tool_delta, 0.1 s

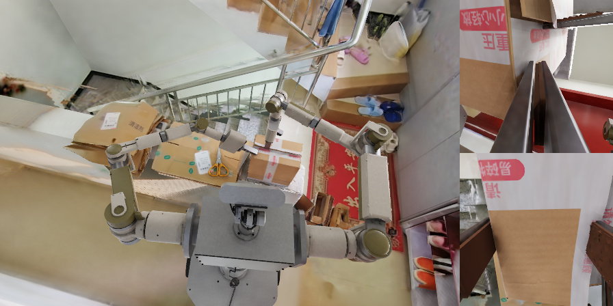R 218 1100 668, -4 99 -13, -23 -14 -96, 70. L 146 1095 605, 90 37 -21, 37 -93 -8, 0. Camera 1360, 2 88 48, 100 -2 0

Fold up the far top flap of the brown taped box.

R498499495485500501494
